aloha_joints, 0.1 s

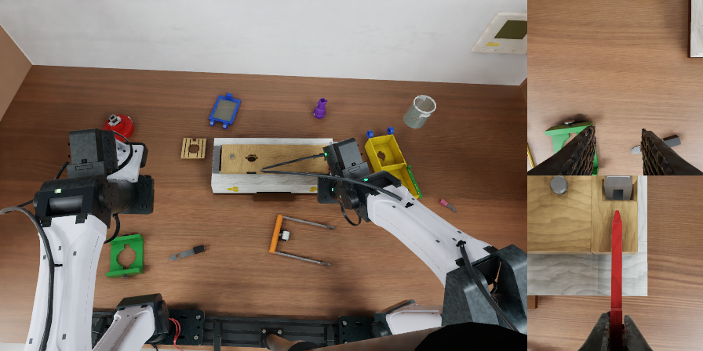R joints 24 85 50 -28 10 18, 321 -139 97, 47 2 -88, 5 -100 0, 6. L joints 9 61 60 -65 3 8, 238 277 204, 43 1 -90, 2 -100 0, 27. Camera -32 33 836, 45 0 -89, 3 -100 2
[0.153, 1.059, 1.049, -1.129, 0.055, 0.132, 0.31, 0.411, 1.476, 0.865, -0.494, 0.166, 0.321, 0.06]

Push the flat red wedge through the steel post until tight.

[0.153, 1.059, 1.049, -1.129, 0.055, 0.132, 0.31, 0.404, 1.478, 0.877, -0.497, 0.161, 0.302, 0.00]
